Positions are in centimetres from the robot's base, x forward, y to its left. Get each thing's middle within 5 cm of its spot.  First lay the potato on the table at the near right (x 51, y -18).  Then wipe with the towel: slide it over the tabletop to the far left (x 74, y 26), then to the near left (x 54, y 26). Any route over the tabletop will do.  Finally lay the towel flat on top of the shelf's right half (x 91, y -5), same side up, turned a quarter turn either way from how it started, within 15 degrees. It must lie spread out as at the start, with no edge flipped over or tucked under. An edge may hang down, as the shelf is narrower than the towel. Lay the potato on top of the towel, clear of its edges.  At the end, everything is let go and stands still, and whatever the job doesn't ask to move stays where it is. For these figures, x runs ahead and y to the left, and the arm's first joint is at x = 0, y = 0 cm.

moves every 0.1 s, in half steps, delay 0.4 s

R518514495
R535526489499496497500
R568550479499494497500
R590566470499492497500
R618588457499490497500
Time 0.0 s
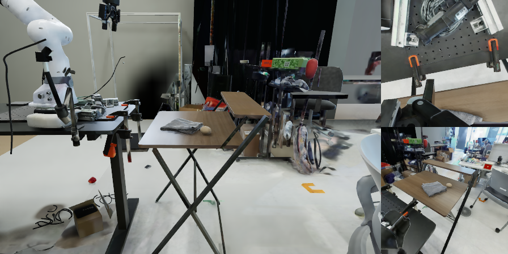C516 R405473560483598504518499598087e298402559

R636600447499488497500
R649610441499486497500
R656610441499484497500
R664608441497484498500
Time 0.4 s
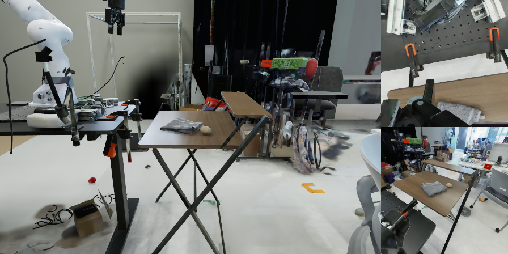C516 R413479559486599504515498599087e304399558

R666608440497484498500
R671608441498484496500
R672610439498484496500
R672610439498486496500
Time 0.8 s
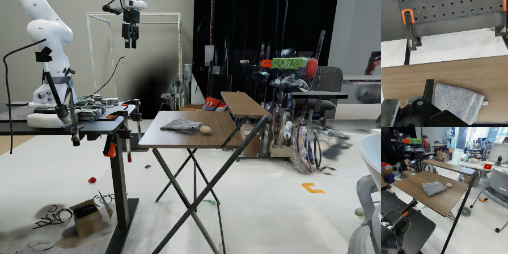C516 R435497552490599504508497600087e328393556

R672610439498486496500
R674612440498486496500
R677612442499484494500
R676614444500484493500
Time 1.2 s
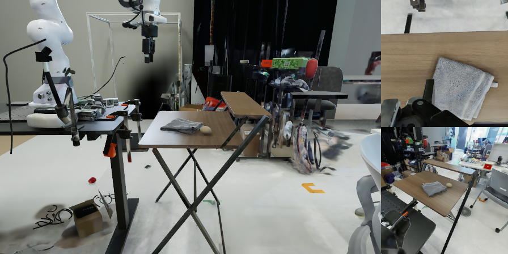C516 R457513545493600502501498600087e355394554

R678614445500486493500
R673618449500488493500
R668622453502488494500
R657626458502490494500
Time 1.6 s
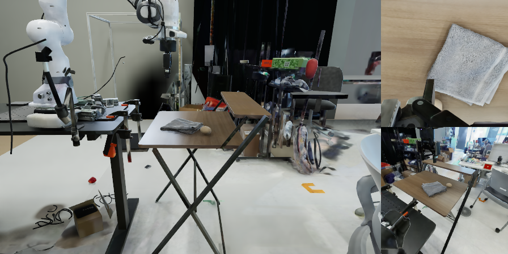C516 R476527538495600501495499600087e377402552

R648628462503492495500
R629620469503496495500
R613610475503496495500
R590584482
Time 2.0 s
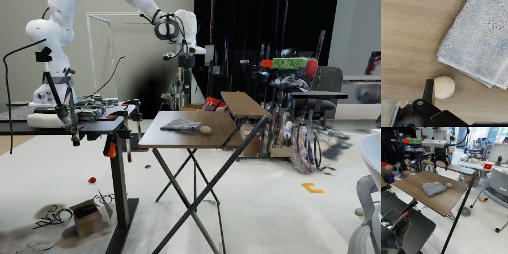C516 R499547530498600499488501599087e399421549

R572562487
R552532493
R534510498
R522496500
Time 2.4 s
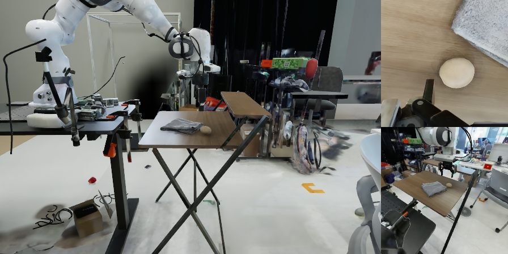C516 R513564526499600498486501599087e411439546

R513490501
R508488503506500502500
R505490503506500502500
R504494500
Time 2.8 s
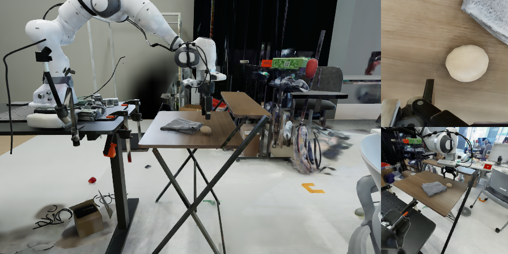C516 R519570525501600498486502599087e415448545

hold
hold
hold
hold
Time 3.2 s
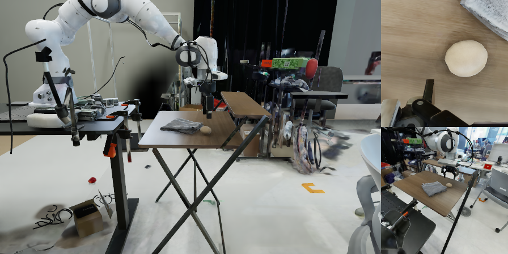C516 R520568525500600500486500599087e415449545

hold
hold
hold
hold
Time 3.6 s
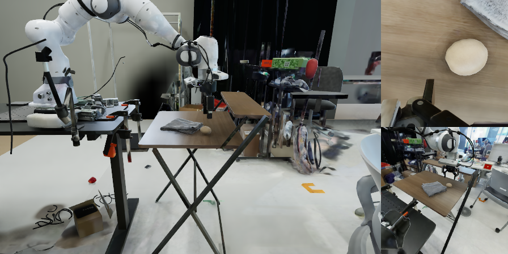C516 R520569525500600501486499599087e415449544

R497516498
R492534497
R492554495
R491568492
R495574490
R500574488
R505560489
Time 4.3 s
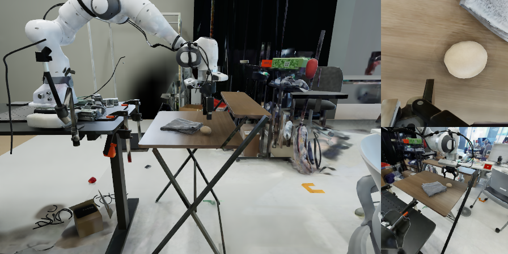C516 R519571525499600501486499599087e415450544

R508548491
R512528493
R513514494
R512504496
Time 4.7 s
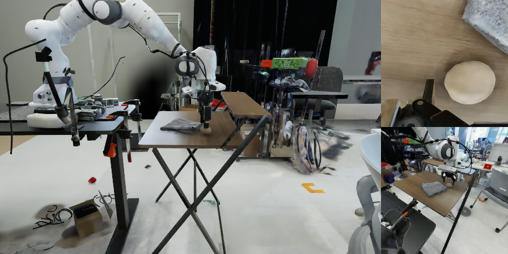C516 R516582524498600501486498599087e416456543

R512500496
R507502497
R504502498
hold
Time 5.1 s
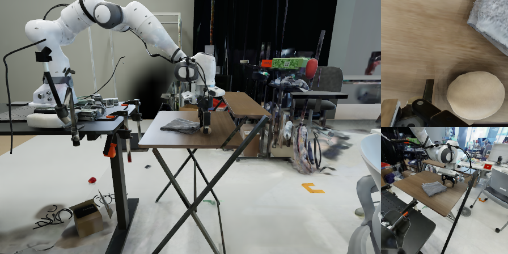C516 R516585524498600501486499599087e417459543

hold
hold
hold
hold
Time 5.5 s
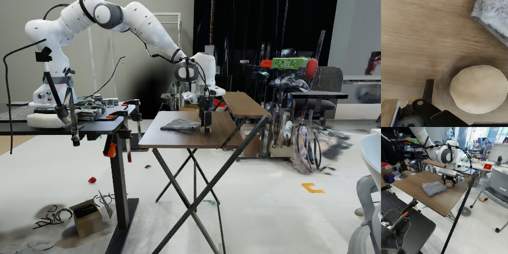C516 R517585523500600501486499599087e417459543

R499500502499500502460
R499500502499500502460
R499500502499500502460
R499500502499500502460
R497500501499500502460
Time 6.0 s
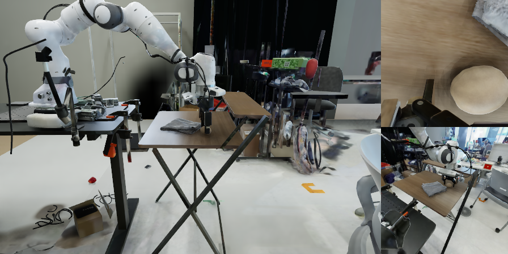C516 R517586523500600501486499599084e417459543

R497500501499500502460
R497500501499500502460
R497500501499500502460
R497500501499500502460
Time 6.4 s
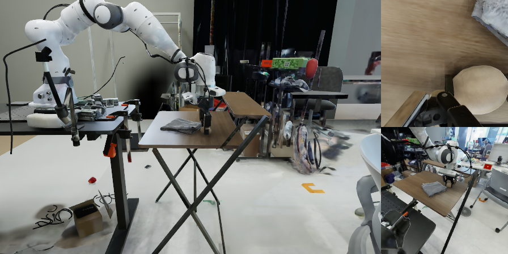C516 R517586523500600501486499599044e417459543

hold
hold
hold
hold
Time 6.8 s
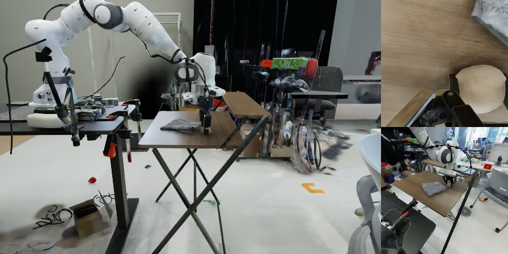C516 R517586524500600501486499599044e417459543

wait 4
R496474495
R490452494
R475420491
R457392489500496500490
R420394484501488503490
R389408481501480503490
R346438473501468503490
